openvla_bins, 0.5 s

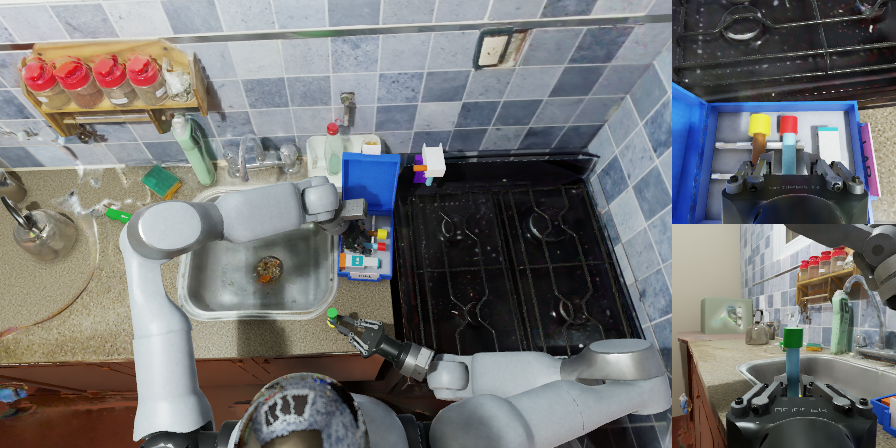R -6 228 1068, -88 -42 22, 47 -80 37, 16. L 86 58 1212, 45 37 81, -7 92 -38, 37. Camera 1143, -2 -43 -90

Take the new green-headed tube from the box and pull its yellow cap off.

128 128 128 128 128 128 0 93 122 86 130 135 116 94
